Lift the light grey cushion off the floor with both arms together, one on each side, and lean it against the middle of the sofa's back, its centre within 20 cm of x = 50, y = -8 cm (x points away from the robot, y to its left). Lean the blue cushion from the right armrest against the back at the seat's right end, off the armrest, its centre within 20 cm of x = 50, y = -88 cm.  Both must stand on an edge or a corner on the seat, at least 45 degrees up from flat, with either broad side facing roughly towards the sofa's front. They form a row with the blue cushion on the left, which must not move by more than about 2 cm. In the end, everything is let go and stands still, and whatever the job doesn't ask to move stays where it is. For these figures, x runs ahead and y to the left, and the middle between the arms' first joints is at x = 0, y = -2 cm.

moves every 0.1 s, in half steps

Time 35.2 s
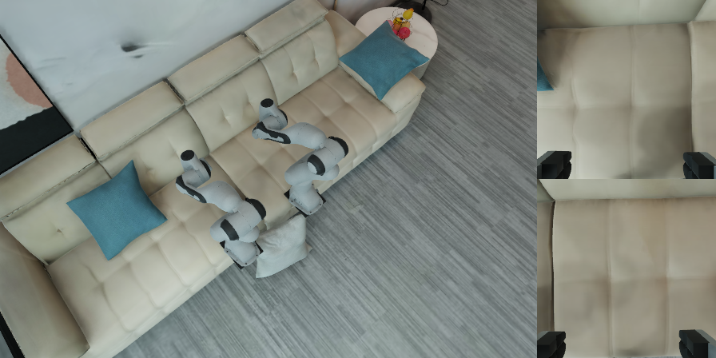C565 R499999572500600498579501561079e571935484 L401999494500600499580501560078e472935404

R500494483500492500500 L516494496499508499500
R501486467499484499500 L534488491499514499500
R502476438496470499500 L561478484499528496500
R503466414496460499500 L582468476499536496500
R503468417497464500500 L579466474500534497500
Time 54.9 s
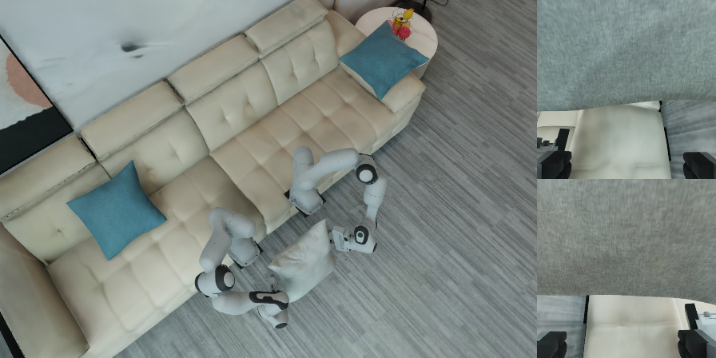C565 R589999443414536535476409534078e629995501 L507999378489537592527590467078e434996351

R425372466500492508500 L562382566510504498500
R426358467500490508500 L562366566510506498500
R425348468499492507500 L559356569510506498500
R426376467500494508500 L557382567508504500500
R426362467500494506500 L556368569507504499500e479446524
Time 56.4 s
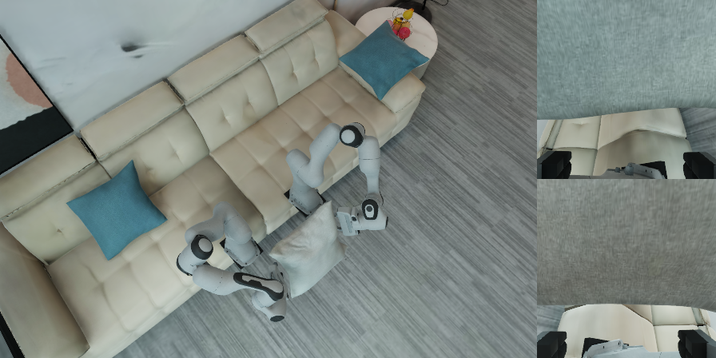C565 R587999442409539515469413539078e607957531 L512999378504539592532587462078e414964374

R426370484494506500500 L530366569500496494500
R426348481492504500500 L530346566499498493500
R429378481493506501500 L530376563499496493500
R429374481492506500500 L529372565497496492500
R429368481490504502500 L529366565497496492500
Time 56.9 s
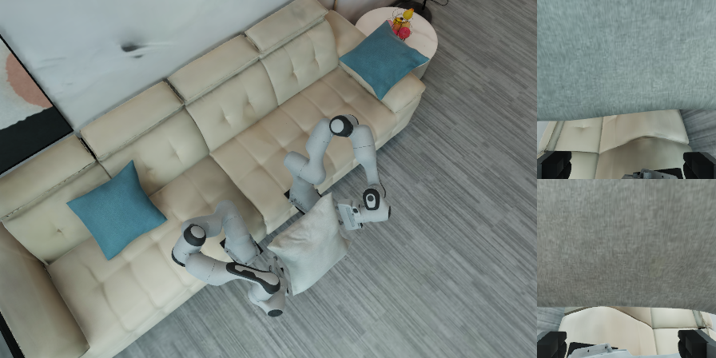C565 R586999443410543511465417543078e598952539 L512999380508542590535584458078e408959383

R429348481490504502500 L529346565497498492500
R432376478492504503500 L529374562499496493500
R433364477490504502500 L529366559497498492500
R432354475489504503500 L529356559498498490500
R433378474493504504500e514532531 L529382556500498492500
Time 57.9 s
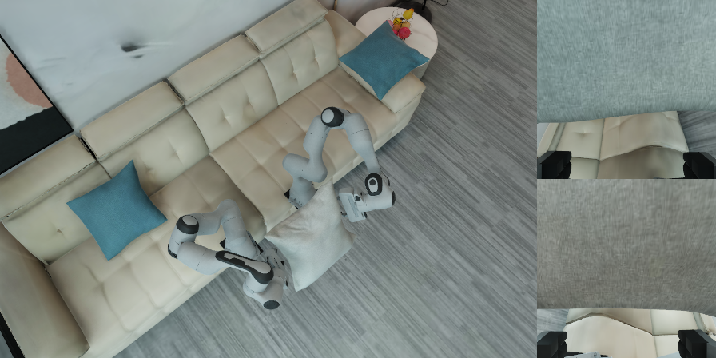C565 R585996443412548504460422549078e590953551 L512995381513547587540578452078e402958393

R435474475501510507500 L527476555503494500500
R435474475501510507500 L527476555503494500500
R432452478500510506500 L526452556501494499500
R430428480499510504500 L523428559500494497500
R428382485494510500500 L519382563496494493500
R425344488490508496500 L518346568491494489500
R426368487491508497500 L519370566493494490500
R421362495490508496500e509518514 L511364575491494492500
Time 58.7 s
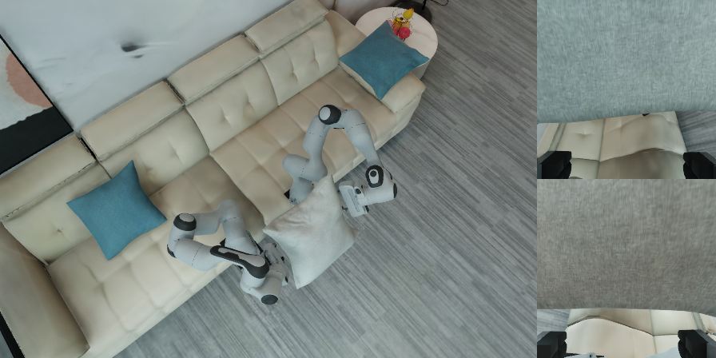C565 R584980445414551502457426552078e588955555 L511978383515550585543574449078e399959395

R415362501491510497500e513520513 L505362581491494492500
R403352514489510497500 L491352595490494490500
R408384508491510497500 L497384589493494493500
R401382518491510497500 L488384598491494492500
R391384528491510497500 L480386606491494492500
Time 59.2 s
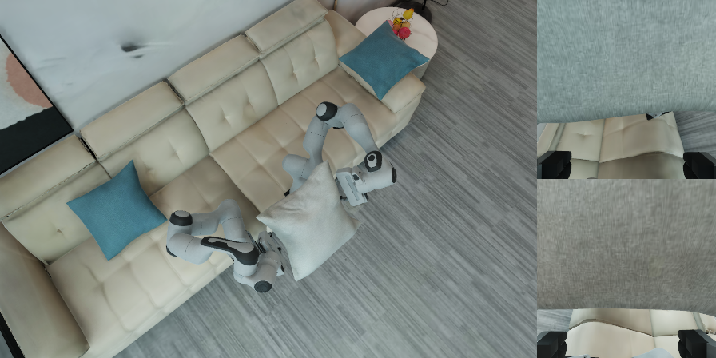C565 R579960451417555498454432557078e587959560 L506958389518554582546569445078e396961398

R383374540491510494500 L470376619490494493500
R394400525493510496500 L481402605491494494500e484520496
R390402532493510496500e502512510 L474404612490494493500e486520497
R386402537493510496500e504512507 L470404616490494493500
R375392551493510496500 L460396629490494493500
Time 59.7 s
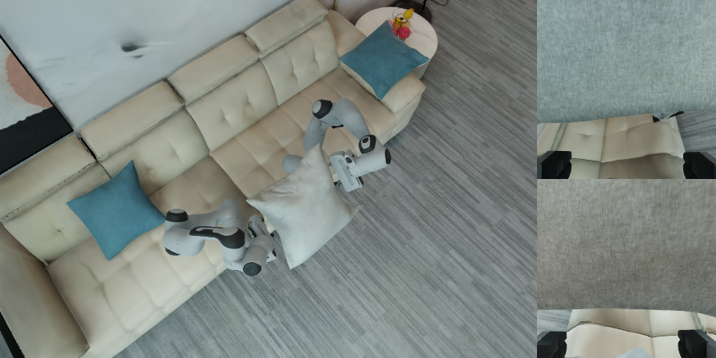C565 R570942462419558495451437560078e584963565 L497940400521557579549564441078e392964401

R389414534494510497500 L474418612491494494500
R386414539493510496500 L469418618491494494500
R380418545494510494500 L462422625491494494500
R369412559494510494500 L452416638491494494500
R369422559494510494500e494502503 L449426641491494494500e489510509
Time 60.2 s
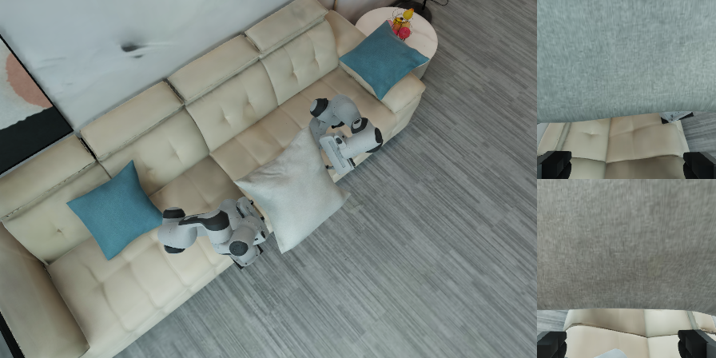C565 R558927477421560492449441563078e582967570 L486924415522560577552560439078e389966404

R373436555496510496500e496502504 L453440636493494496500e489512506
R380448545497510497500 L460452626494494497500
R400466522500510497500 L479470602496494499500
R401470521501510499500 L480474601496494499500
R397470525501510499500 L477476606497494500500
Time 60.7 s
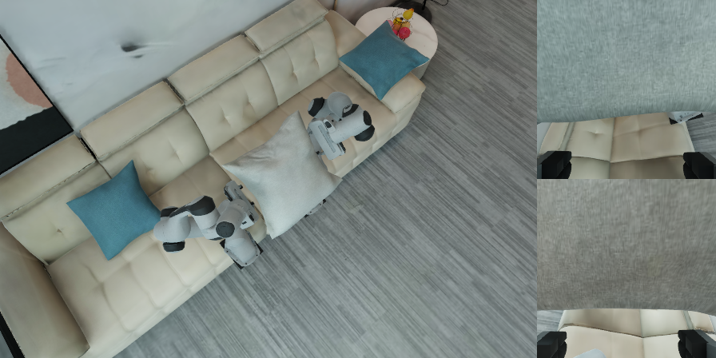C565 R549919489422562490448444564078e581971573 L476917427523561576553557438078e386969406

R390468535501510499500 L467474616496496501500
R398474524500510497500e499490496 L477480606494496500500
R397478525500510497500e496494499 L476486608494496500500e494506506
R394482528500510497500 L473490611496496499500e493510507
R389480537501510499500 L469490618
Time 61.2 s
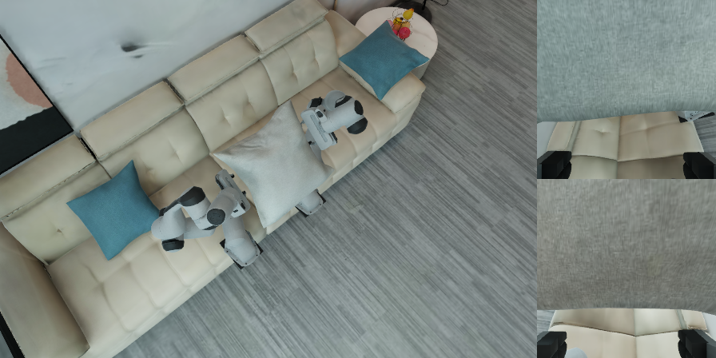C565 R540915500422562491448444564078e580975576 L467912438523561576553557438078e384972408

R398484524501510499500 L479494605
R397488525501508499500 L477498609
R396492529500508500500 L479500611
R390492535501508501500e489502506 L473502619500498500500
R401496521500508500500e490498504 L486504603e492512511
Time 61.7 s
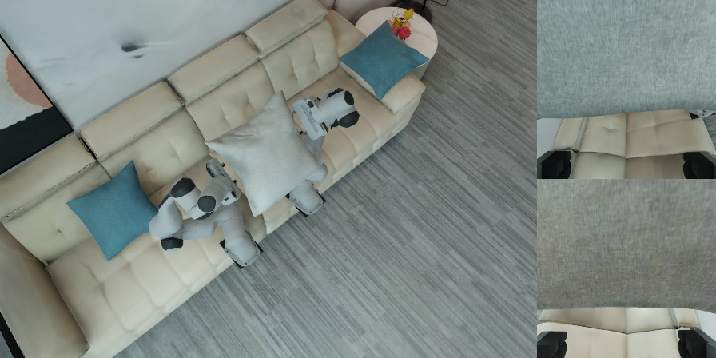C565 R529913514421561493449443564078e578979578 L456909451521561576554558439078e382975409

R400500522500506500500 L484510605e487516513
R397504525501506501500 L481516608501500499500
R390508532503506503500 L474518615
R400510520501506501500 L486522601
R398516518501504501500e483514512 L484528602501500499500
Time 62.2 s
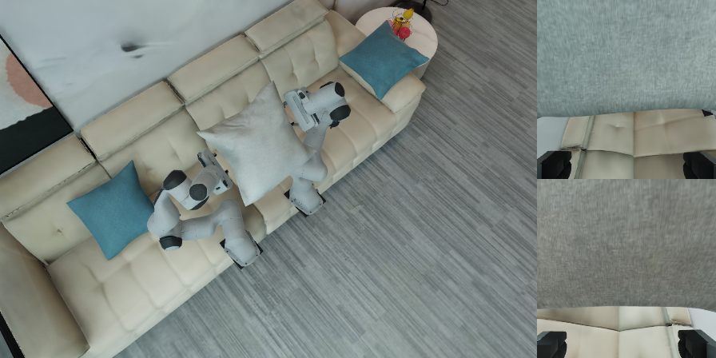C565 R520912526421561495450442564078e577983580 L446909463520561577554559440078e379979411

R397522520501504504500 L484532605503502500500
R393524527503504506500 L479536611
R404524512 L491534598503502500500e485530516
R403530514501504504500 L491540601e485536516
R401534515 L491546601504504499500
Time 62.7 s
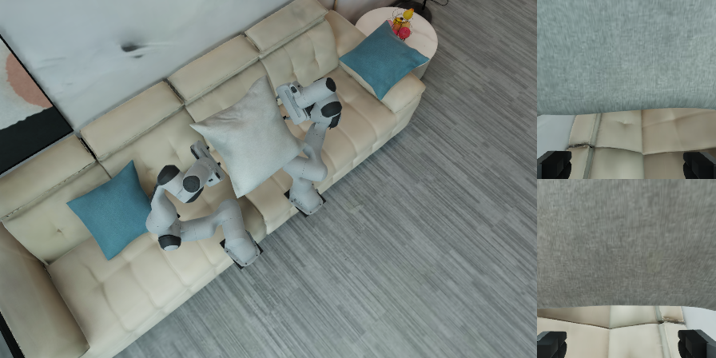C565 R512915536420560497451439563078e576989583 L438912473518560578553561441078e377984412

R396538521503502506500e486534514 L484550608506504500500
R404534507e490526510 L495546593
R404540507501500504500 L495554593504504499500e487544504
R405546508503502506500 L497558595506504500500e489546500
R401550515504502507500 L493564602506504500500
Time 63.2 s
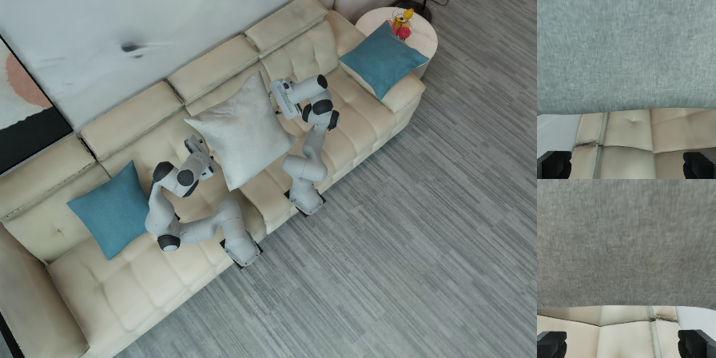C565 R502921549419558500453436561078e576997585 L428917486515558580551565444078e375992413

R411544502503502506500e506532503 L501558588
R409550501501500507500e513536501 L504566588504504499500e493544493
R411556502501502507500 L504570590506506500500e494548489
R408562508504502507500 L501578596506506500500
R418554495 L511570583504506499500
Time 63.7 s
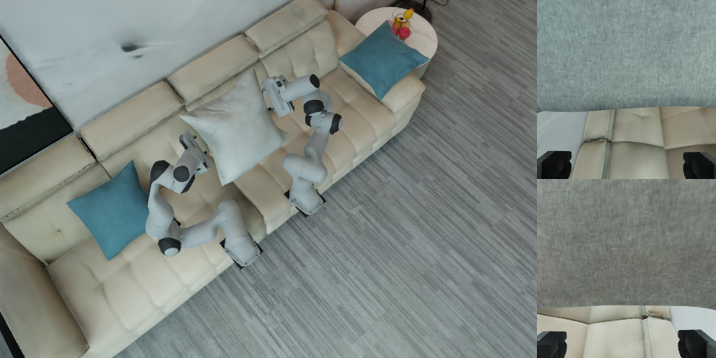C565 R493928559417556502456432558078e582999583 L418925496512556582549569446078e375999408

R418560495501502504500e596498451 L512576582504506499500e501542479
R419568494501500507500e594498447 L517580583507508499500e505540469
R415576498501498507500 L514590586506508500500
R425568485496496504500 L523580573503508497500
R423570481496494504500e542498468 L526584570503510497500e519518449
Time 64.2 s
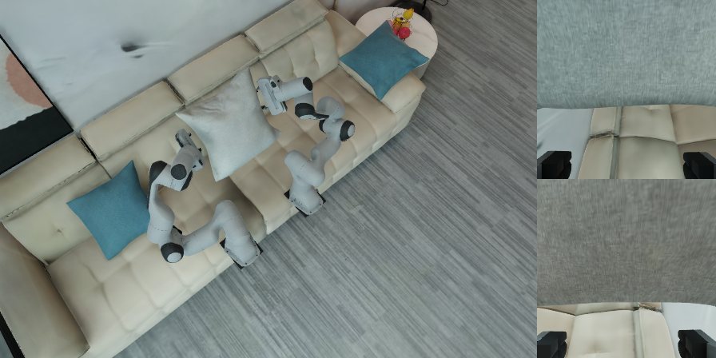C565 R486938569416553509460427555078e600999573 L410934506508553584547573450078e377999400

R421570481497492506500e534498474 L525586572506510497500e522514449
R416576488497492509500 L522594578507510499500
R425564480497492506500 L529582568504510496500
R423566478497492509500e520488480 L530582566506510497500e515504470
R423566478499492510500e518486481 L532582568507512496500e514504474
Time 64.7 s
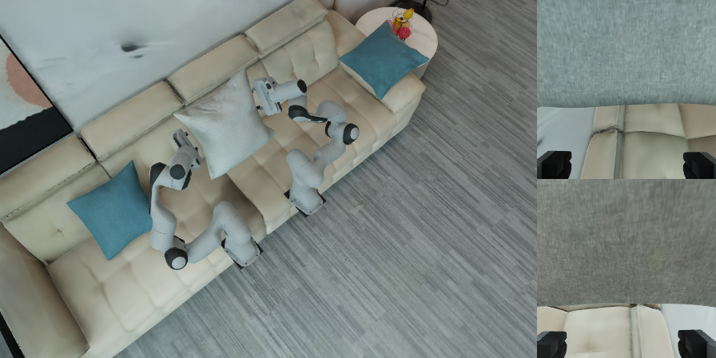C565 R479949577414550510462424552078e606999567 L404945514505550587544577453078e382999389

R421574484499492510500 L529590573508514497500
R429564475497494506500 L536580563504512496500
R428564477497494506500e513460484 L536580566504512496500e511482483
R425564480499492507500e513452484 L536580566506514497500e513474484
R419574485501494507500 L532588570507512499500
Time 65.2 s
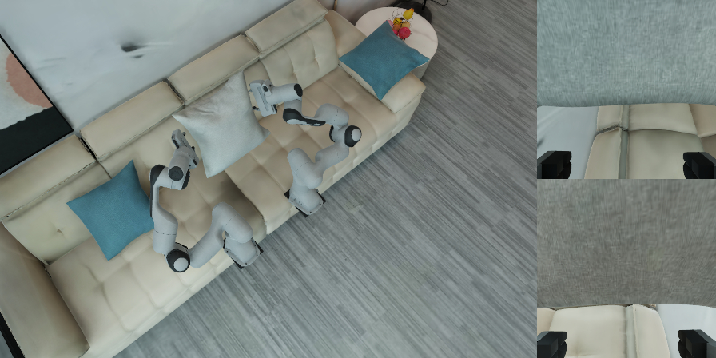C565 R474960584412545512466419548078e611999562 L397957522504545589541581457078e385999384

R426564478 L537578562503510497500
R425566480499494501500e503428491 L537580562501512496500e510450493
R425566480499492504500e497422494 L538580565503512497500e506444497
R421576487501492504500 L535590570504512499500
R428566480499494501500 L540580562501510499500
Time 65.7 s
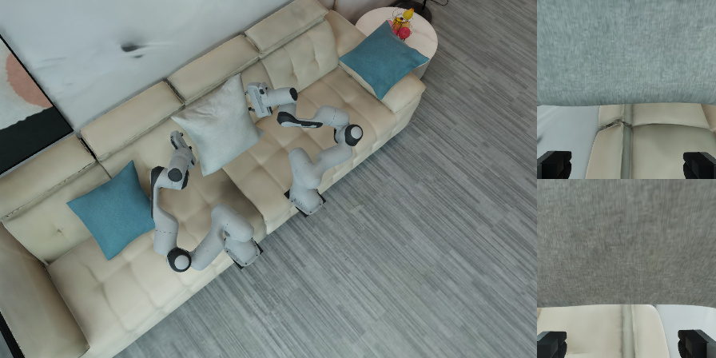C565 R468972592410542515468416544078e614999559 L391969529502541591537584461078e388999380

R428568477499494501500e484412504 L543584562500512497500e502428513
R428566477500492506500e476412510 L543584562503514497500e497426520
R422576483500492506500 L539592566504514499500
R429564475499492504500 L543582559500512497500
R428566477499490504500e458430532 L545582560500512497500e481440543
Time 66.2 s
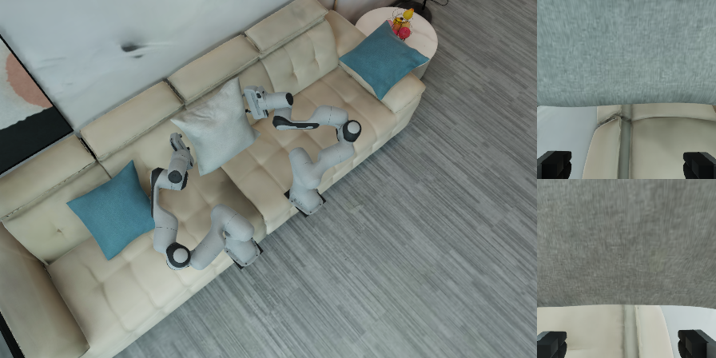C565 R463985598409538518471413540078e613999558 L386982535500537593533587465078e389997380

R426564478500490506500e450438540 L542582563501514499500e472450554
R421570487501490504500 L538588570503514500500
R423556481500490503500 L540576565501512499500
R422558485500490503500 L539576569503512497500
R421560487501488504500 L539578569504512499500
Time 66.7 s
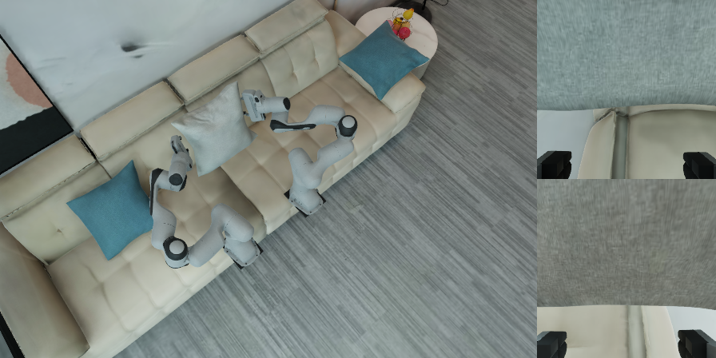C565 R459998603408535520474410536078e610996562 L383995540498534594528590468078e387994384

R419568488503488506500 L536586572504514499500e447518580
R423556481501488504500 L543572565503514497500e454514573
R423558481503488506500e433508563 L542574566503514497500
R423560481504488507500e433524563 L542576566504514499500
R422570485506486508500 L542586569506514500500
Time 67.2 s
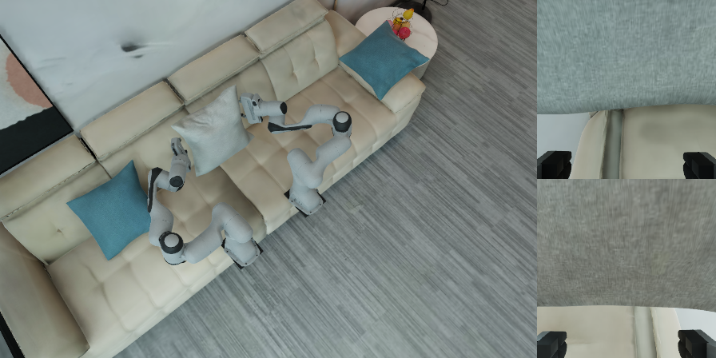C565 R455999609408532522476408532078e604999568 L378999546497531595523593471078e382997391

R426554478504486507500 L547572563506514497500e460552570
R426556481506486508500 L547576566507516496500e458568571
R425560482507486510500e436566554 L546580567508516497500
R425566482507486510500e434572553 L545584569510516498500
R422578485507484510500 L542594572510516498500
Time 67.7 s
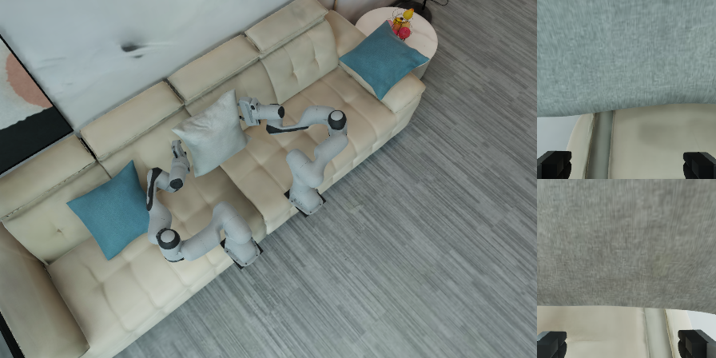C565 R452999613407529523478407528078e600999573 L375999550497529596519594473078e379999396

R419582488507486510500 L543600573510516498500e470606580
R421572487507486510500 L545592572510514498500e474596578
R422576485507486510500e428586539 L545594572510514498500
R423580484507486510500e427586535 L546596573508516500500
R428566480506488508500 L550580566507516499500
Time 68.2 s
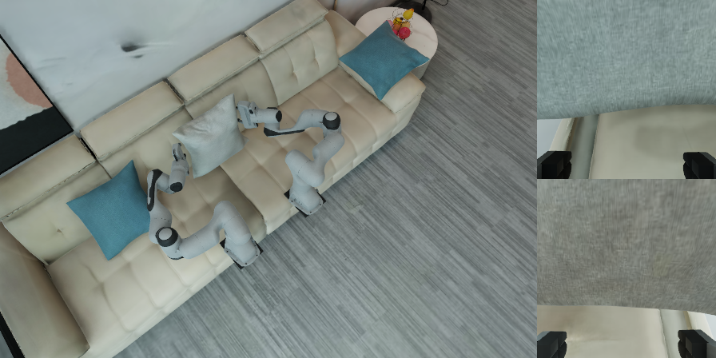C565 R448999618406525523480405523078e593999577 L371999555498524597516596477078e376999403

R429566478504488507500 L553582563506516497500
R432560475504488507500e437558525 L556578560506516497500
R435556472504488507500e438552523 L559576557506516497500
R439542468503488506500 L561562554506514497500
R439536468504488504500 L563558553504514496500
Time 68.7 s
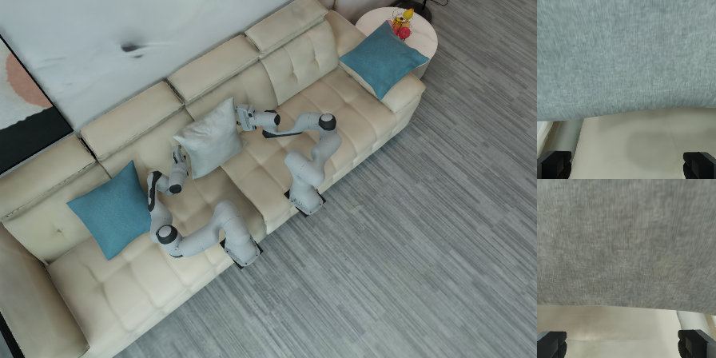C565 R445999620405523523482404521078e589999578 L369999558500522597515596478078e375999408

R440530467503488503500 L564552552504514496500e499558552
R443528464503488503500 L564550549504514496500
R442528462501488504500 L564548549503514497500
R443528461501490504500 L566546547503512497500
R443528461501490504500 L566546547503512497500
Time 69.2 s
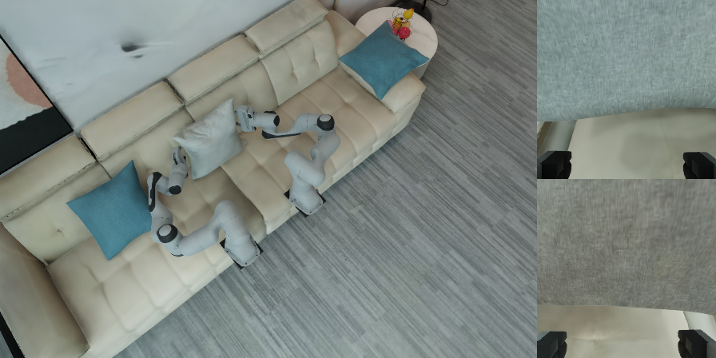C565 R445999621405522523482404520078e587999579 L369999559501521598514597479078e375999411

R444528462501490504500 L567546549501512496500
R443528464500490503500 L567546549501512496500
R444520462500490503500 L568540547501512496500
R444516462500490500500 L570536546500512494500
R446516464500490500500 L570534546500512494500
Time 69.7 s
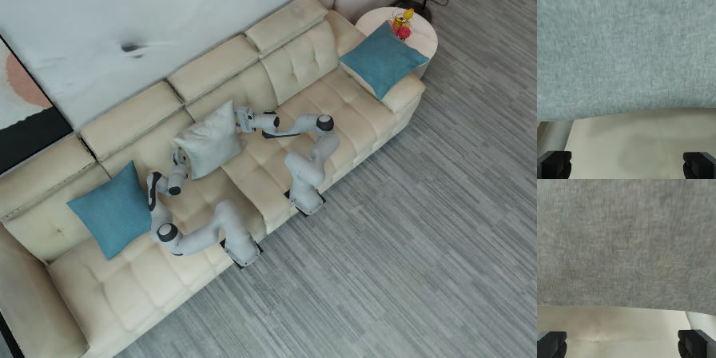C565 R444999621405521523483403519078e586999579 L368999559502520598513597480078e375999412

R444518465500490500500 L571532544500510494500
R444518465500490500500 L571532544500510494500
R444518465500490500500 L573530543500510494500
R444516465499490501500 L573530546500510494500
R444516465499490501500 L573530546500510494500
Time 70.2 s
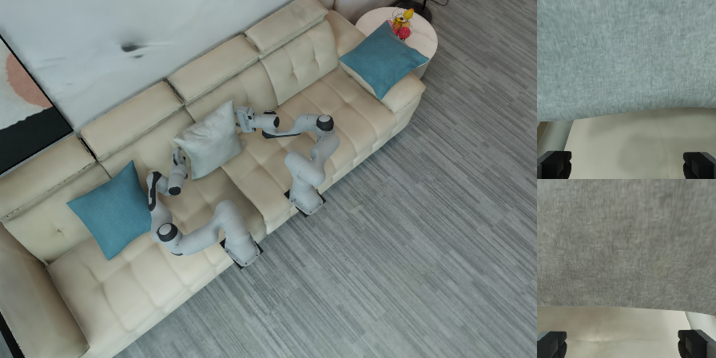C565 R444999621405521523483403519078e586999579 L368999559502520598513597480078e375999412

R444516465499490501500 L573530546500510494500
R444516465499490501500 L573530546500510494500
R444518465499490501500 L573530546500510494500
R446518467499490501500 L573530546500510494500
R446518467499490501500 L573530546500510494500
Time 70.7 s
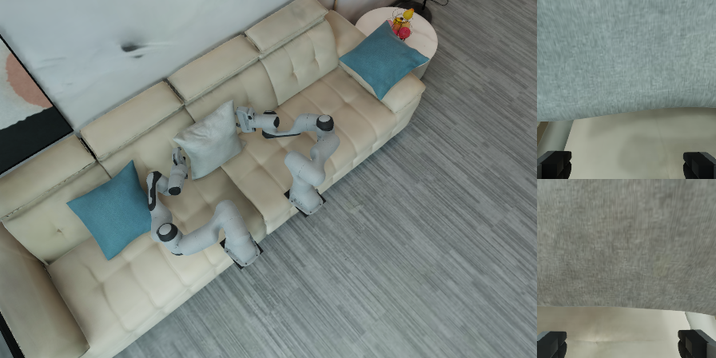C565 R444999621405521523484403519078e586999579 L368999559502520598513597480078e375999412

R446518467500490500500 L573530546500510494500
R453518474499490499500 L564530537500512494500
R463518481499490499500 L554530530500512494500
R482518496499492499500 L537530517499510496500
R497520511499492499500e478484514 L518530501497510494500
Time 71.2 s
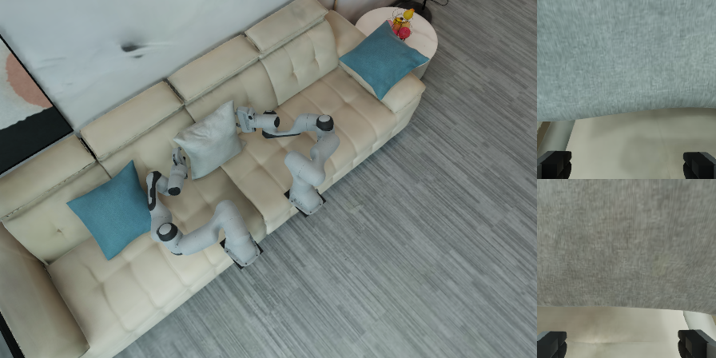C565 R445999621404519521485403519078e586999579 L368999559503519598513597481078e375999413

R517516525499494499500 L501528484497508494500
R537514539499496496500 L483524469496506496500
R560504547499498493500 L468510449493504496500
R580490553498502490500 L458496434493500496500
R567490546500502489500 L464498445491498494500
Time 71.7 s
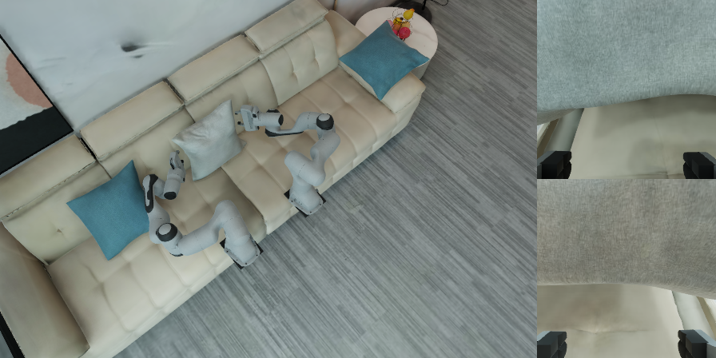C565 R451999623403516517487403519078e588999579 L365999552507516598512598483078e375999410

R574466530493510485500 L474486441486492489500
R574448513481518482500 L489478439481488482500
R576424493470524479500 L506464433476482473500
R582408479464530474500 L512456428470478471500
R585402471461534471500 L515450425467474471500
